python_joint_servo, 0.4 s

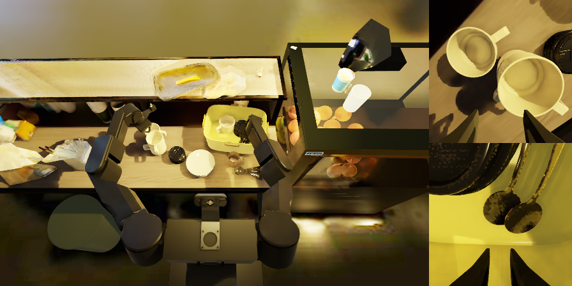R joints -60 10 53 -34 -69 -33 84, 582 -160 67, -14 25 -96, -33 -92 -19, 20. L joints 71 -39 -67 44 70 -40 -78, 586 358 192, 10 -11 -99, -67 -74 1, 43. Camera -122 -27 1280, 50 2 -87, 1 -100 -2
right.servo_j([-1.044, 0.181, 0.923, -0.597, -1.199, -0.580, 1.464])
right.gripper.move(0.020)
left.servo_j([1.247, -0.675, -1.172, 0.768, 1.226, -0.694, -1.360])
left.gripper.move(0.043)

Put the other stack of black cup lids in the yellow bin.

right.servo_j([-1.040, 0.184, 0.934, -0.606, -1.184, -0.585, 1.458])
right.gripper.move(0.021)
left.servo_j([1.250, -0.674, -1.182, 0.772, 1.230, -0.690, -1.356])
left.gripper.move(0.044)
